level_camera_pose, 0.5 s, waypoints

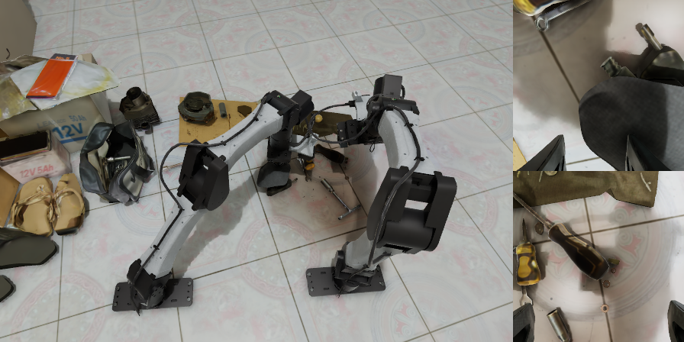R 275 671 538, -6 89 45, 99 0 13, 87. L 64 750 527, 2 99 14, -12 14 -98, 40. Camera 835, -1 84 54, 100 1 0
R569668384494589545599500513087 L516688382502599514488514402040

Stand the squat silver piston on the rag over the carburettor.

R560671389493590543599500516088 L502677376509597521521519404040
